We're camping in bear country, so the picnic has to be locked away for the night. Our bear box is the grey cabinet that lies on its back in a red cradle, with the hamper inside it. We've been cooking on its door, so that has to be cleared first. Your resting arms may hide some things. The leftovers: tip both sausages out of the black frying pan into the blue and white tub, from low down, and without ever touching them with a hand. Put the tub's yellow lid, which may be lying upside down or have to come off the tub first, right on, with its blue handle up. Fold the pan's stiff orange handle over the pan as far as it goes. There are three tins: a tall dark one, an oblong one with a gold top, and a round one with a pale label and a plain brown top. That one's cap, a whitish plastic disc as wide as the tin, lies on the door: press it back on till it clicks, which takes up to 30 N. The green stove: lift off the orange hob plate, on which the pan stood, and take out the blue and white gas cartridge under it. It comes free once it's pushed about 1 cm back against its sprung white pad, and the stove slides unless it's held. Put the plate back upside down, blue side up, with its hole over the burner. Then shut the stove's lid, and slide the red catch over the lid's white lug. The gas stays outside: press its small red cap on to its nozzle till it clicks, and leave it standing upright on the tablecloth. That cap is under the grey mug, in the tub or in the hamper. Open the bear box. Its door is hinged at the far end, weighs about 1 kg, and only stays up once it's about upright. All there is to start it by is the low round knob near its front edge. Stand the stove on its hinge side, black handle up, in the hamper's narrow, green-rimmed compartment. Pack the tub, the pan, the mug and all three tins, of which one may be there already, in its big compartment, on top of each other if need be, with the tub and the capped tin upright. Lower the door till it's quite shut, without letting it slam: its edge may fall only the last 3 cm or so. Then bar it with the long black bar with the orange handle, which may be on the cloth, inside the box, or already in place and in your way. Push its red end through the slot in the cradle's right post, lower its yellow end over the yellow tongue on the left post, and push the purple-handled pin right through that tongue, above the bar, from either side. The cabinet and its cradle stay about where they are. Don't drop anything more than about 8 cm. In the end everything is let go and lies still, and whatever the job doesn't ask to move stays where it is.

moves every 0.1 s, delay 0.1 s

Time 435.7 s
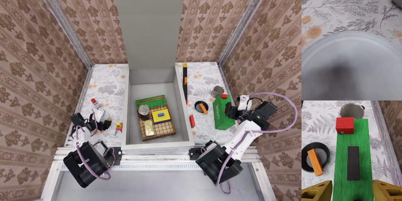C561 R611673331508571570599501489044 L417705330532565569590502456075

L508502495501503497490
L508502495500502497490
L506502496
L504502496
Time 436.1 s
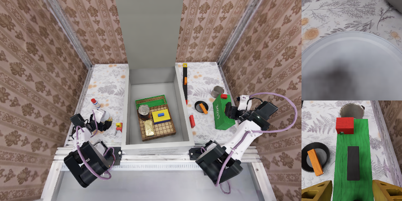C561 R611673331508571570599501489044 L419705329534563569589502455075

L503502497
L503502497
L502501498
L502501498
L502501498
L501501498
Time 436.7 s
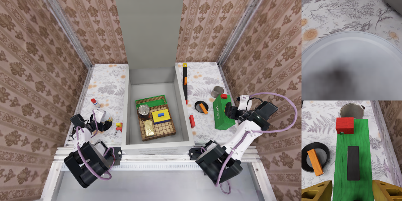C561 R611673331508571570599501489044 L419705329535563570589502454075

hold
hold
hold
hold
L500501500499500500518
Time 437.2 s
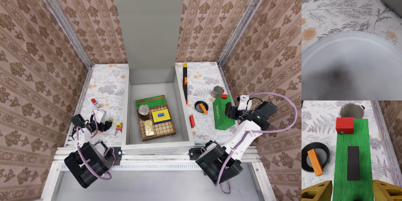C561 R611673331508571570599501489044 L419705329535563569589501454075

L500501500499500500518
L499501500499500501516
L498499502
L497499503
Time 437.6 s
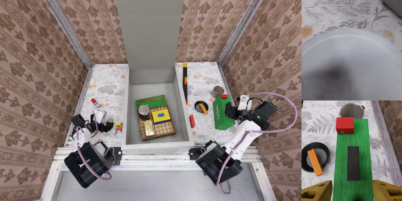C561 R611673331508571570599501489044 L420706328536564568589499454092

L496498503
L494492495499501500500
L491486487496503497500
L486471477492499497500
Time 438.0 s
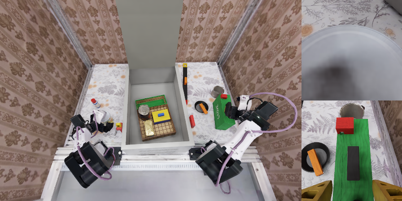C561 R611673331508571570599501489044 L419706327535565567589499454092

L487458472492495498500
L498453470487493499490
L505451471482492501490
L508453473478491502487
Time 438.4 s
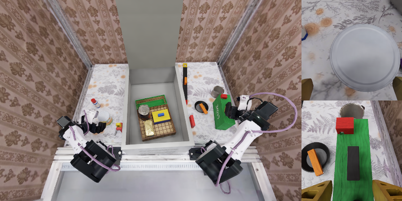C561 R611673331508571570599501489044 L412693321528571564592498462085

L507458473474487500492
L507463476474482499486
L506466480474478499490
L509474493478477498483
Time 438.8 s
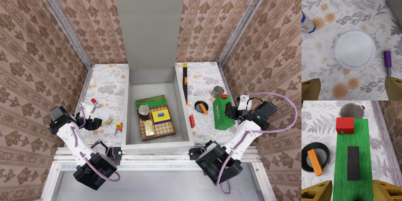C561 R611673331508571570599501489044 L413678317520584551595497468068

L510481505481476497487
L511495518484477496481
L509505529487478495487
L508510536490480495493
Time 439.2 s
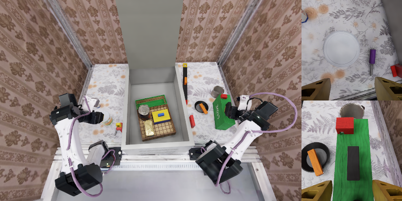C561 R611673331508571570599501489044 L420673318518592536597489480045

L500502533497483499500
L499502538498484501486
L500502540497486503486
L502504538497489503492
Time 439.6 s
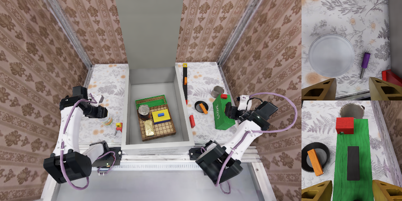C561 R611673331508571570599501489044 L424679324518596522598483494032

L495507526493489506488
L488506513491489509488
L487502509493491508494
L487503502493493508491
